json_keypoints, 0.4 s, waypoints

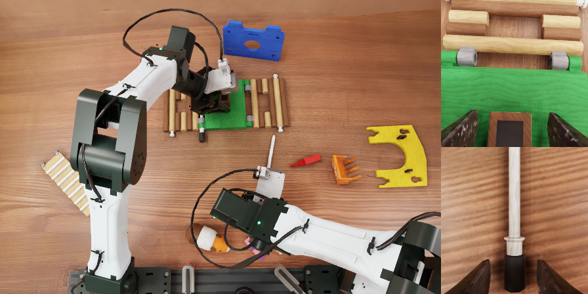R 175 -62 19, 40 -9 -91, -23 -97 0, 36. L 440 22 37, 0 -67 -75, -100 -2 1, 56. Camera 50 10 786, 33 3 -94, -1 -100 -4
{"right": {"points": [127.0, -51.0, 128.7, 181.8, -34.4, 19.5, 168.9, -89.3, 19.3]}, "left": {"points": [439.4, 101.7, 126.4, 402.1, 21.1, 37.2, 477.8, 22.3, 36.6]}}

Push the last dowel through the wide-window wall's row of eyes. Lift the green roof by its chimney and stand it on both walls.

{"right": {"points": [128.2, -51.5, 128.7, 180.9, -37.2, 18.9, 169.4, -86.9, 18.7]}, "left": {"points": [440.1, 103.3, 126.3, 405.5, 22.8, 36.8, 477.6, 23.6, 37.2]}}
